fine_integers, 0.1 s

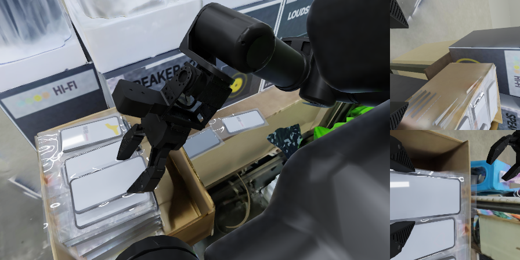R 311 217 314, 7 66 -75, 100 -9 1, 79. L 265 548 254, 71 -42 -57, -49 -87 4, 108. Camera 15 210 778, 55 -29 -78, -50 -87 -2
31092,21681,31389,-18871,-17322,-7269,7896,26477,54836,25374,24897,-6269,12913,10780

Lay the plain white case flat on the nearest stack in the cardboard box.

30162,23094,28661,-18814,-17339,-7126,7550,26477,54836,25374,24897,-6269,12913,10780
